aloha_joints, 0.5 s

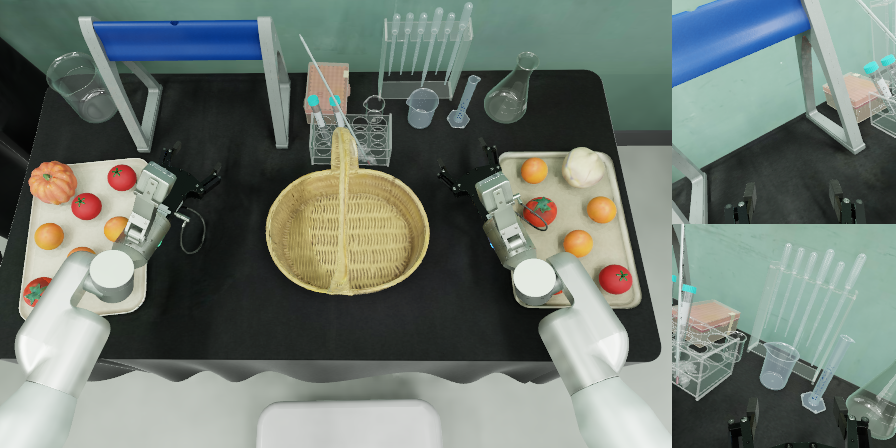R joints 10 34 -28 -82 16 -7 -1, 577 -200 89, 93 35 -10, 36 -87 32, 71. L joints -8 42 24 -87 -21 -1 -6, 559 271 95, 92 -31 -23, -37 -89 -26, 71. Camera 153 -1 857, 35 3 -93, 3 -100 -2
[-0.145, 0.737, 0.413, -1.520, -0.375, -0.009, -0.097, 1.00, 0.169, 0.601, -0.484, -1.430, 0.287, -0.127, -0.020, 1.00]

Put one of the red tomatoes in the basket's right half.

[-0.308, 1.085, 0.333, -1.376, -0.599, 0.276, -0.691, 1.00, 0.169, 0.601, -0.484, -1.430, 0.287, -0.127, -0.020, 1.00]
